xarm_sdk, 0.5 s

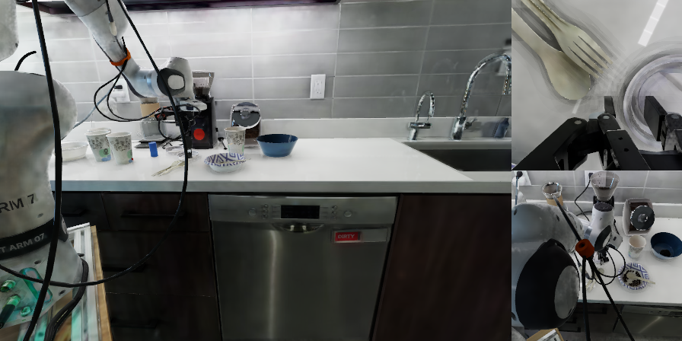R 384 -443 28, -2 0 -100, 96 -26 -2, 33. Camera -554 -136 301, 78 -52 -34, -56 -83 -2
arm.set_servo_cartesian([384.1, -443.4, 28.2, -179.1, 0.4, 74.7])
arm.set_gripper_position(321)

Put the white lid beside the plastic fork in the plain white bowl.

arm.set_servo_cartesian([385.4, -440.5, 19.2, -180.2, -0.2, 75.3])
arm.set_gripper_position(297)
